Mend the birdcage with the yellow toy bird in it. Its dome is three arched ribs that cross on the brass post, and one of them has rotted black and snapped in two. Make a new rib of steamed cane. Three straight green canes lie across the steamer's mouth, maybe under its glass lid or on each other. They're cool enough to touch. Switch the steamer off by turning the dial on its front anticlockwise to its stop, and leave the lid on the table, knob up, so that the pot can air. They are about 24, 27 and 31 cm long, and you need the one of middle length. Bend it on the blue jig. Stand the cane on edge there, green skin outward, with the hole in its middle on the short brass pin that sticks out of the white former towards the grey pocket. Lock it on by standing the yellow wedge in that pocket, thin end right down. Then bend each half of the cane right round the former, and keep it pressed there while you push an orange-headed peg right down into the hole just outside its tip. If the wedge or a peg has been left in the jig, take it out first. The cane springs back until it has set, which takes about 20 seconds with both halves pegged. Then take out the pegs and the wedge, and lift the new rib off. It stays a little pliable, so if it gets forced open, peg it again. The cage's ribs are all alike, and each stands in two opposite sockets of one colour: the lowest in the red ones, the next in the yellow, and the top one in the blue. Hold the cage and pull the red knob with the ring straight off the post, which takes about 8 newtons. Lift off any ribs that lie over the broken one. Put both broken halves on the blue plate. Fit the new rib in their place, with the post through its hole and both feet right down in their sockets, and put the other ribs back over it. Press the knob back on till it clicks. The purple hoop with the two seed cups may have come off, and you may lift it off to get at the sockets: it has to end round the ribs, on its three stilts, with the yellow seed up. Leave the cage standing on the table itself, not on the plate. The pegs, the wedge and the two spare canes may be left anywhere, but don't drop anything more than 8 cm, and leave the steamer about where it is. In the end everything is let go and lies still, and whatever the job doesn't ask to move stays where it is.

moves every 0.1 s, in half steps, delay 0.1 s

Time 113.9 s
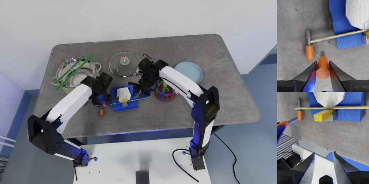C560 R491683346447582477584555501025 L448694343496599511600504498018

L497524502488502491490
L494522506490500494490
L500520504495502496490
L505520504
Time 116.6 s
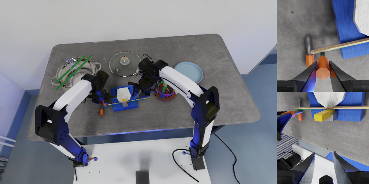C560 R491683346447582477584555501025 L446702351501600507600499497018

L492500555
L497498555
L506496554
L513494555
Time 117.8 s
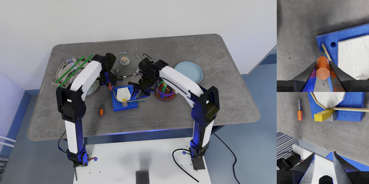C560 R491683346447582477584555501025 L455700375499600507600501495018

L526502513
L518502508
L520502507
L523502508
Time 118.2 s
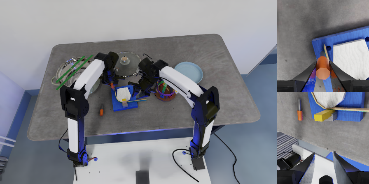C560 R491683346447582477584555501025 L457700377499600507600502495018

L526502508
L527502507
L522502506501498497490
L517502506
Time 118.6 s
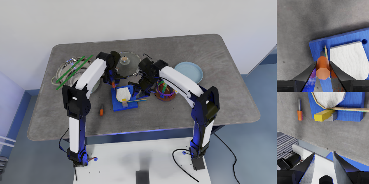C560 R491683346447582477584555501025 L459700378498600507600503496018

L515502503
L515502503
L515502503
L514502501
L514502501
L514502501
L514502501
L514502501
L514502501
L513502502
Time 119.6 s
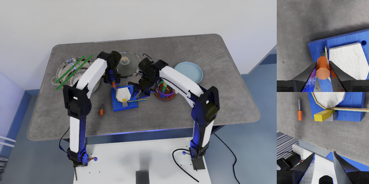C560 R491683346447582477584555501025 L460700378497600507600503497018

L510502501
L505500501
L505500501
L505500501
L505502501
L505502501
L505500501
L505500501
L504500500
L504500500
L504500500
L504502500
L504502500
L504500500
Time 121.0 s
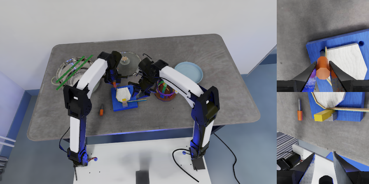C560 R491683346447582477584555501025 L460700378498600508600502497018

L504500500
L504500500
L502504499
L499508498497500495490
L499512498497500495490
L503512498
L503514498
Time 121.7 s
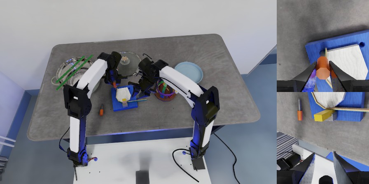C560 R491683346447582477584555501025 L460702378499600507600501497018

L502516496
L502512496
L502510499
L500512500
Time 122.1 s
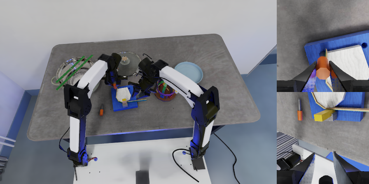C560 R491683346447582477584555501025 L460704378500600507600501497018

L500516500
L500514500
L500510500
L500506500
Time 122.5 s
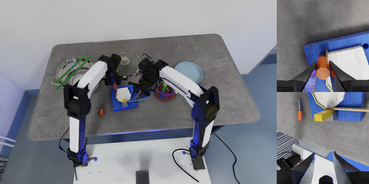C560 R491683346447582477584555501025 L460706378500600507600500497018

L500504500
hold
hold
hold
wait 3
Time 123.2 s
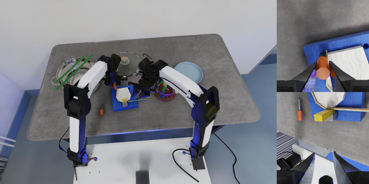C560 R491683346447582477584555501025 L460706378501600507600500497018

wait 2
L498514497498498501490
L494526494497498502490
L495522496
L495516496
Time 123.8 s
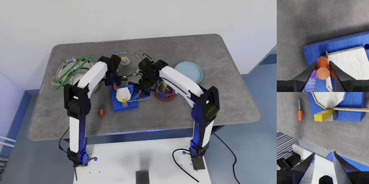C560 R491683346447582477584555501025 L460707378501600507600499497018

L495510499
L491502500501498502490
L491504500501500502521
L491504500499500503521
L490504499499500503517
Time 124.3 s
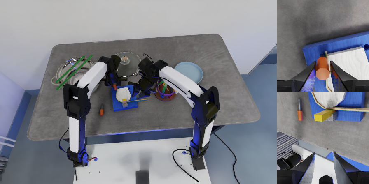C560 R491683346447582477584555501025 L461708378504600507600497496036

L485500497499498507500
L483498498499498507500
L484496500499498507500
L484496500499498507500
